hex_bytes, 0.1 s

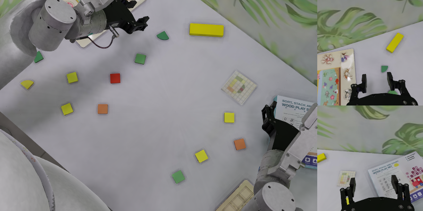R 273 811 160, 38 57 72, 87 3 -49, 71. L -51 841 412, 56 70 45, 60 3 -80, 42. Camera 1004, 0 98 22, 100 0 0

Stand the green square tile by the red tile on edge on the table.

8008008008008008000007B784782C7D073589D6E6
